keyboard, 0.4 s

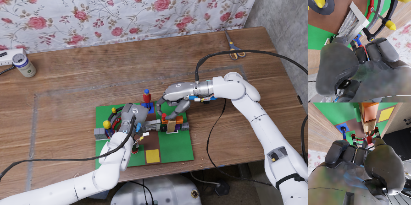R 38 870 383, -32 86 -40, 78 0 -62, 14, tips -64 -153 223, -62 -176 225, -24 -140 128, -9 -151 127, 10 -155 115. L -42 918 369, -3 100 8, -10 -8 99, 11, tips -62 162 204, -62 182 206, -31 151 116, -11 156 108, 6 158 101. Camera 1037, 0 89 45, 100 0 0

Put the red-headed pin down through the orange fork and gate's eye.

R> f9 s1 x14 L> x11
